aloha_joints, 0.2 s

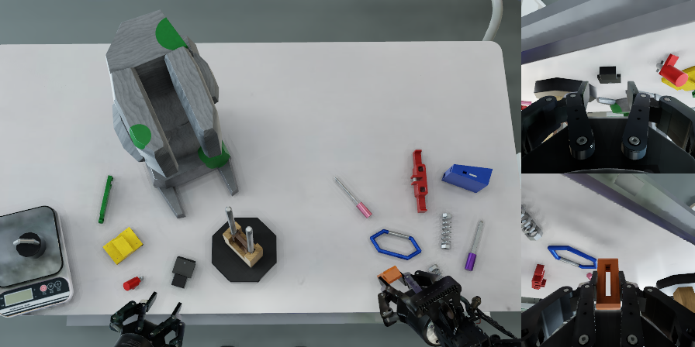R joints 34 -51 -17 105 -113 -14 -30, 259 -227 68, 55 33 -76, -52 86 0, 29. L joints 15 38 -25 -104 -36 -9 -33, 203 201 51, 70 -27 -66, 36 93 0, 48. Camera 141 18 1183, 28 1 -96, 2 -100 0
[0.261, 0.671, -0.439, -1.817, -0.626, -0.161, -0.569, 0.55, 0.602, -0.886, -0.293, 1.835, -1.964, -0.251, -0.528, 0.33]

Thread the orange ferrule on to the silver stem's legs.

[0.261, 0.671, -0.439, -1.817, -0.626, -0.161, -0.569, 0.54, 0.567, -0.818, -0.299, 1.738, -1.978, -0.282, -0.517, 0.00]
